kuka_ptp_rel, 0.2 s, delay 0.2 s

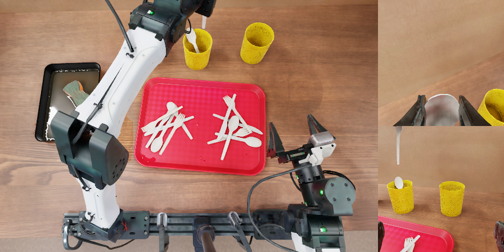R joints 0 1 2 0 -11 0, 234 -217 204, 98 18 2, 18 -98 -1, 95. L joints -26 119 116 -20 1 2, 555 -19 317, 82 -42 -40, -46 -89 -1, 30. Camera 55 30 790, 29 0 -96, -2 -100 -1

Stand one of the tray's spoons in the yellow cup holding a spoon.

L: PTP_REL {A1 0.16, A2 -0.50, A3 -5.49, A4 4.60, A5 0.32, A6 -0.07}
L: GRIP(0.0)
